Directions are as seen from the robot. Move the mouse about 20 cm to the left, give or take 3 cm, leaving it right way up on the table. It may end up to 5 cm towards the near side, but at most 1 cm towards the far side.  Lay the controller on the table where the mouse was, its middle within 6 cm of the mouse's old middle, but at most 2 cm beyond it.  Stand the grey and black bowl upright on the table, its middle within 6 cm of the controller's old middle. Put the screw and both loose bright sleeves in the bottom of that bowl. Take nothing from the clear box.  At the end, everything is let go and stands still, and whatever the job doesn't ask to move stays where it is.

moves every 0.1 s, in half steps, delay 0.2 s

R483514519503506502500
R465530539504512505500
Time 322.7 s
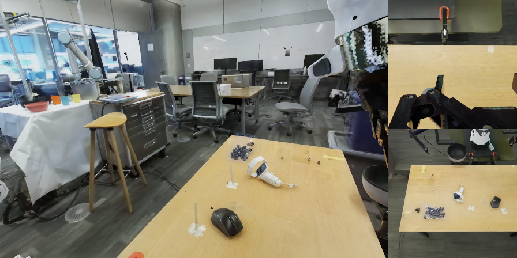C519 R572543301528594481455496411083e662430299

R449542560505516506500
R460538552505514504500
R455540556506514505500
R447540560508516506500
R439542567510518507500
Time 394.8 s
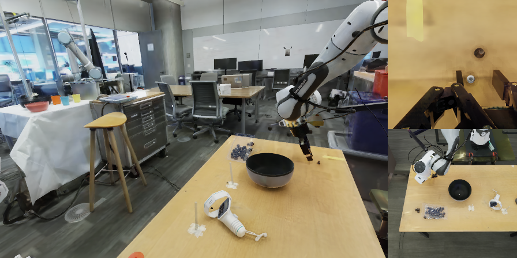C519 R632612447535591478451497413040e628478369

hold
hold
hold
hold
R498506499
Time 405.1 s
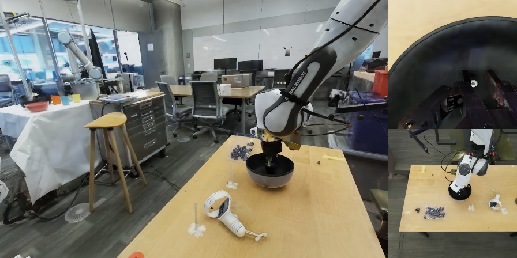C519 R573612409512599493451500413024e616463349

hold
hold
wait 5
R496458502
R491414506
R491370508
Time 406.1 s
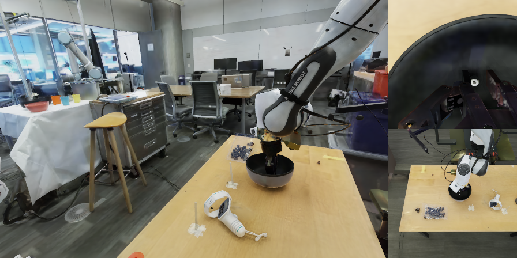C519 R573612410512599493451500413024e616462349

R497338508496500495500
R535342524491498486500
R574362541488498476500
R598410553487498470516
R605454557487498470516
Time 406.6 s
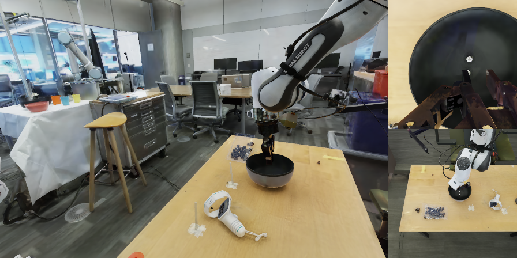C519 R571592413513599491451498413024e621455345

R603484556487498470514
R574498541491496476500
R570504543491496476500
R573504546491496473500
R583500553487496470500
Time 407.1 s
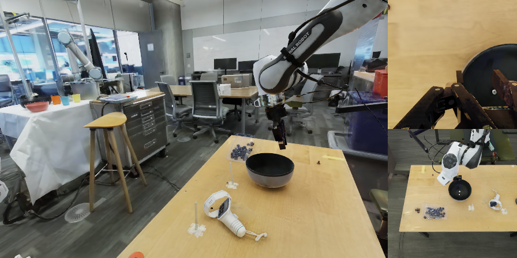C519 R587583422526595483450498413040e624455348

R568498547491496476500
R572502547493498477500
R578506547493498477500
R588508547491496476500
R571506539493496480500
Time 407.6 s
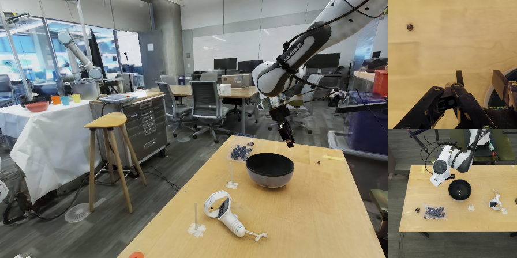C519 R599585429537590477450498413040e623462354

R572514537493496480500
R576518536495496481500
R586524536493496480500
R569518528495498484500
R571524526497498485500
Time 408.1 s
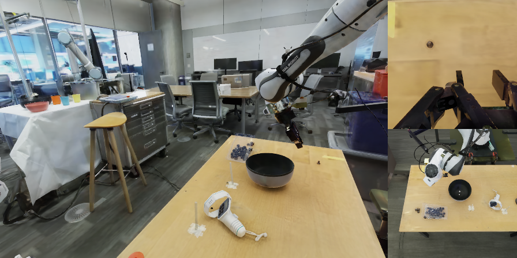C519 R612589435544585473451498413040e623468360

R573528523497498485500
R581534522498496486500
R565526520500496487500
R566532523500496490500
R561532522502496491500
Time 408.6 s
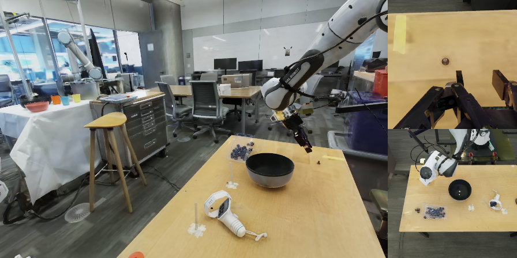C519 R625596438549582469450497414040e624474364

R560532523502494491500
R551526522502494491500
R541524519503494492500
R532520517503496492500
R526518515503496492500
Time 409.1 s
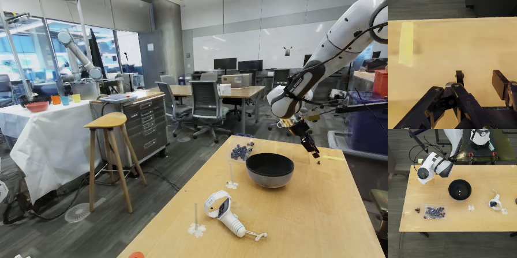C519 R634604439551580468450497414040e625478368

R523514515503496492500
R522512517505496494500
R521508516504496495500
R521506516504496495500
R519508515504496495500
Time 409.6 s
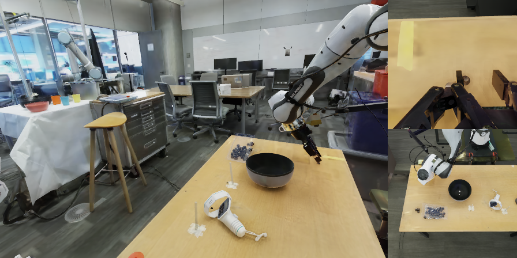C519 R637609439551579467450497414040e625481369

R517508513504494495500
R515506514504494495500
R513500513504496495500
R512496514504496495500
R512492514504496495500
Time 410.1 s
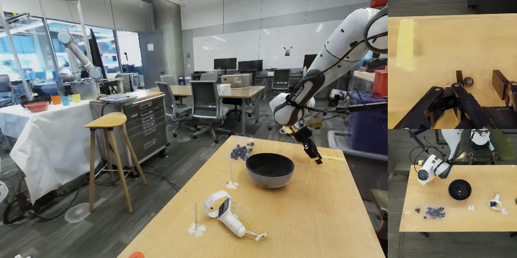C519 R638611439551579468450497414040e625482370

R512492514504496495500
R512492514504496495500
R511492511504496495500
R507494508
R503496502
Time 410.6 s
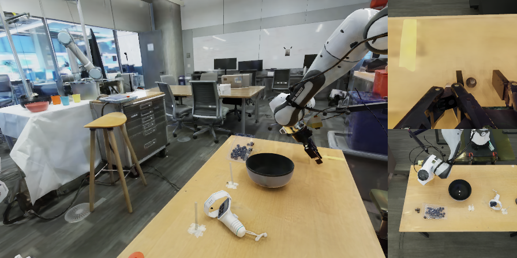C519 R639611440552579468451498413040e625482370

hold
hold
hold
hold
hold
